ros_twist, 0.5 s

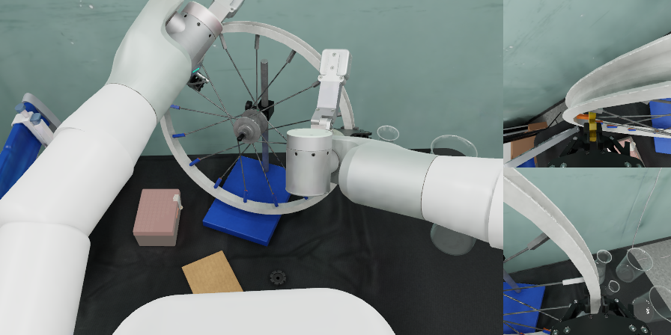R 644 -116 269, 79 -33 -52, -27 -94 19, 14. L 743 193 313, 63 23 -74, -31 -81 -51, 9. Camera -8 4 890, 67 6 -74, 5 -100 -3

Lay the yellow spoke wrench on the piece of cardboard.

right_twist: {linear: {x: 0.000, y: 0.000, z: 0.000}, angular: {x: 0.00, y: 0.00, z: 0.00}}
right_gripper: {position: 0.000}
left_twist: {linear: {x: -0.020, y: 0.003, z: 0.006}, angular: {x: -0.13, y: -0.29, z: -0.13}}
left_gripper: {position: 0.000}
